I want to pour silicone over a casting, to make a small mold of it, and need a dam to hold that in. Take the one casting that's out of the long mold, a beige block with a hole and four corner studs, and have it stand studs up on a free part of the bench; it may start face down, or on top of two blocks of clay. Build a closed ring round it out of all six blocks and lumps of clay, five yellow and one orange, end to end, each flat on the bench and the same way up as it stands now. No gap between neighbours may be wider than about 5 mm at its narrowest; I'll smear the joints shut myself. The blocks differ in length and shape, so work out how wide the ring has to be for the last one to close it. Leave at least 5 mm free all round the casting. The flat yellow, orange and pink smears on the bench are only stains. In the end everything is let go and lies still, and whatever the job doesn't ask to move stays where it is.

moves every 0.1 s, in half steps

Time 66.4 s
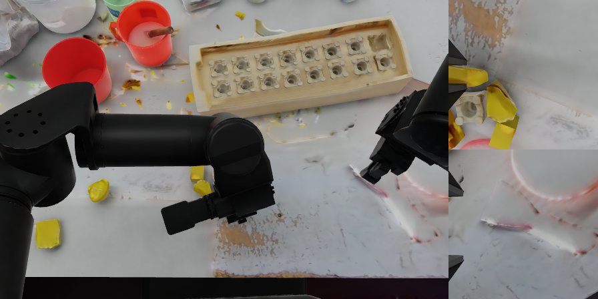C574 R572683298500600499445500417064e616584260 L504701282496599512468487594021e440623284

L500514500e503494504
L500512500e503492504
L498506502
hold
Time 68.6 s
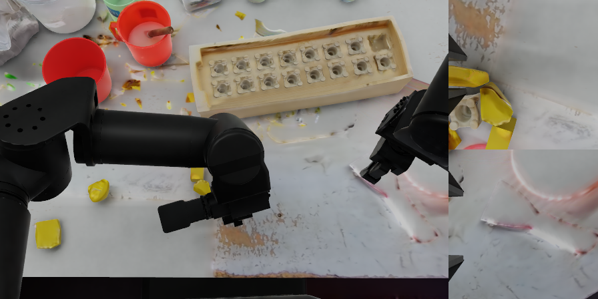C574 R572683298500600499445500417064e616584260 L502701281496599511473489596032e439619285

L474448501502490500500
L446462496500480498500
L454480494498484498500
L452494493500484498507
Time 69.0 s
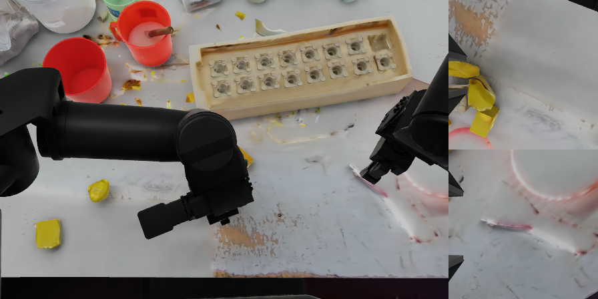C574 R572683298500600499445500417064e616584260 L494694281496599510462489592033e428615285

L439502487500476498507
L434506486498476498505
L436506483498476498509
L432504486500474498509
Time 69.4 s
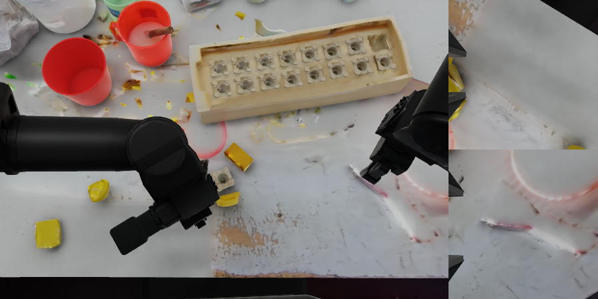C574 R572683298500600499445500417064e616584260 L481695279496600509446490584043e413616280

L436504485498476498506
L436504485498476498510
L432504486500474498508
L438504485500476498505
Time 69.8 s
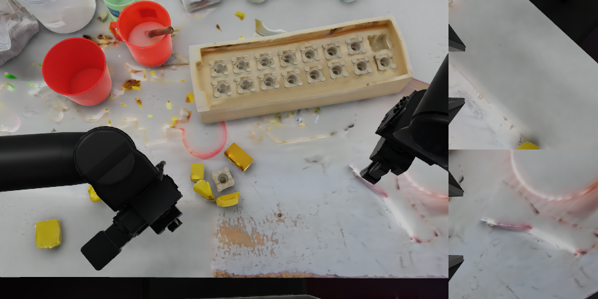C574 R572683298500600499445500417064e616584260 L467696276495600508432491572053e398616271

L440504483497476496510
L434506484497472496509
L437504487498474498506
L438504485497476496509
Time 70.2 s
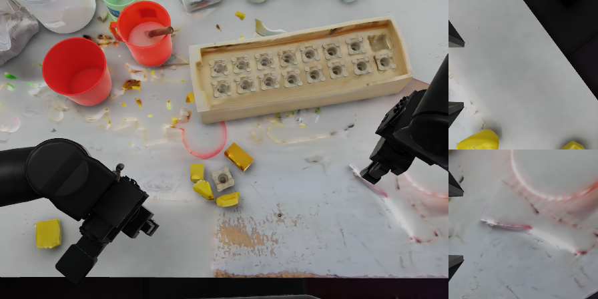C574 R572683298500600499445500417064e616584260 L454697274496600505419494559063e386613259

L434504486497474496508e447486430
L436504485498474498505e455486433
L438504485498474498500
L434504484500474498500
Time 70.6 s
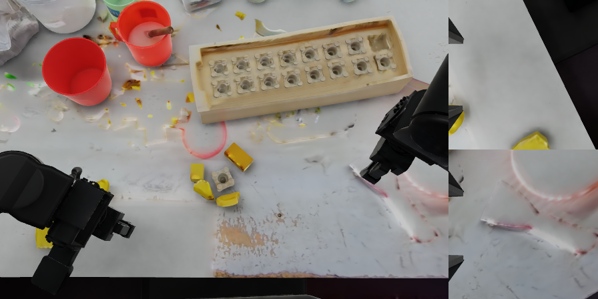C574 R572683298500600499445500417064e616584260 L441698271497600503410496543068e377609246

L437504487500476498500
L438504485498476498500
L432504486498474498500
L437504487498474498500
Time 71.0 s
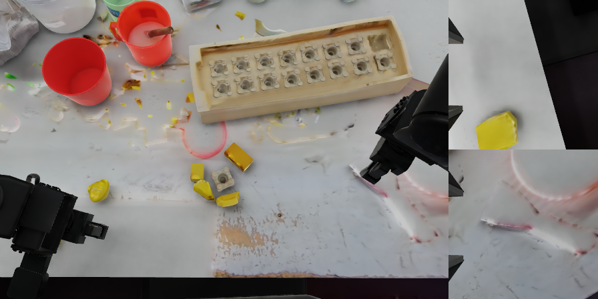C574 R572683298500600499445500417064e616584260 L428699269498600502403498526068e371602234

L435506488500474498500
L435506488500474498500
L439504487498476500500
L462504491498486500500
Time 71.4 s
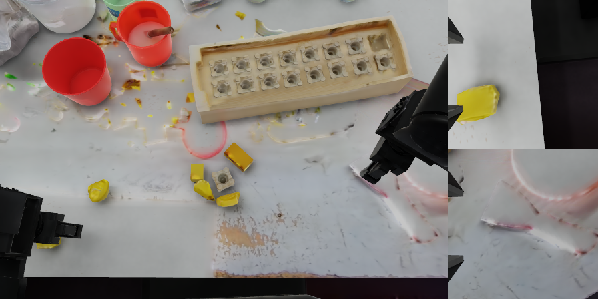C574 R572683298500600499445500417064e616584260 L416700267499600501400499510068e368597225

L468504492498488498500
L470504491498488498500
L468504492498488500500
L476504492500490500500
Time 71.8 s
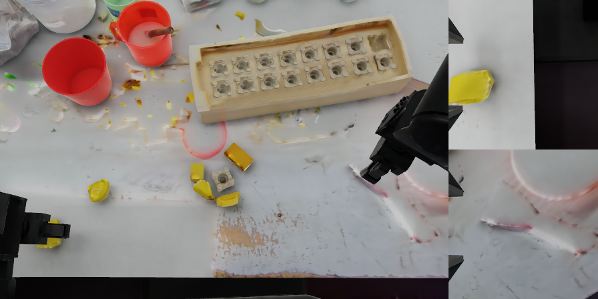C574 R572683298500600499445500417064e616584260 L410700266500600500400500502068e368595222

L480502493500492500500
L484502493
L487502494498496500500
L487502494498494500500
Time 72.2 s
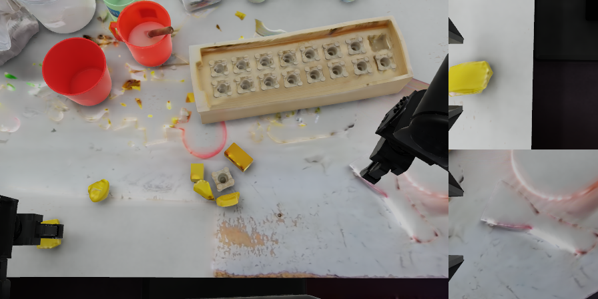C574 R572683298500600499445500417064e616584260 L407700265500600500400500498068e368593220

L489502494498494498500
L489502494
L491502496500496500500
L495502497
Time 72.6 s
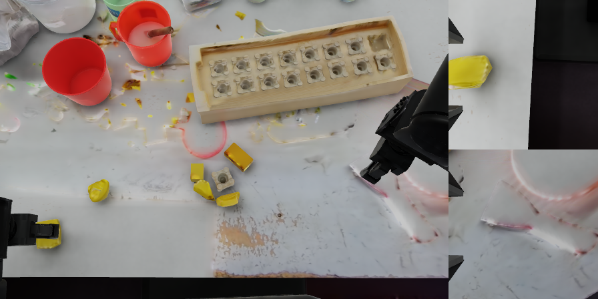C574 R572683298500600499445500417064e616584260 L405701265500600500400500495068e367593219

L499502496
L501500496
L501500496
hold
hold
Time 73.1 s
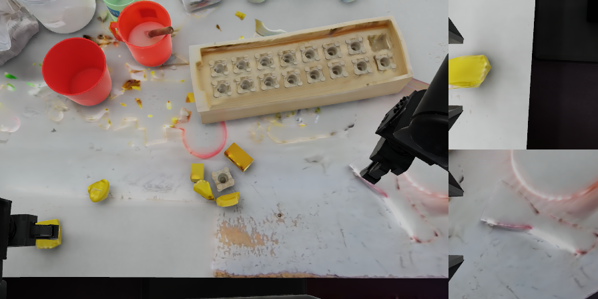C574 R572683298500600499445500417064e616584260 L405701265500600500400500495068e367593219

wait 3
L504522501
L509542502
L508542499
L502532498
